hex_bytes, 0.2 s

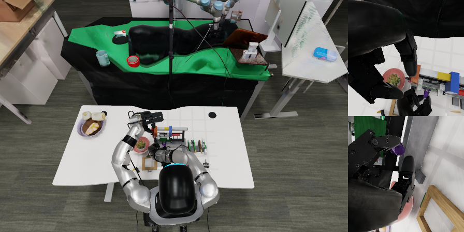R -72 1067 494, 50 47 73, -71 70 4, 26, tips -8 70 127, 0 105 125, -44 50 62. L -122 862 510, 36 86 -36, -28 -26 -92, 30, tips -15 -68 126, -14 -107 125, -52 -47 58. Camera 1138, -1 82 57, 100 1 0

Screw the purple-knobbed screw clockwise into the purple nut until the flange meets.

7FD800805800800800AF88008008007FD80C803800800800800800800800800800A8A800800800800800800800800800
